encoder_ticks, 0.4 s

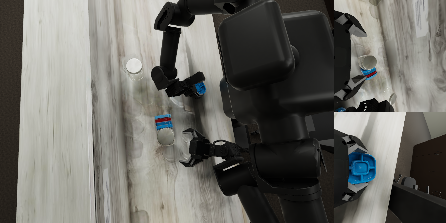R joints -41 -32 100 -85 17 -45 82, 68 -142 35, -68 -18 -71, -26 97 0, 89. L joints 40 79 -26 -159 57 9 61, 231 172 251, 75 -18 -64, -23 -97 -1, 107. Camera 286 166 1024, -3 -19 -98, -99 12 0
1582,1682,3191,1081,2244,1533,2976,89,2500,2952,1753,236,2696,2153,2746,107

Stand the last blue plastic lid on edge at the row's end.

1552,1678,3164,1054,2304,1484,2946,78,2500,2952,1753,236,2696,2153,2746,107
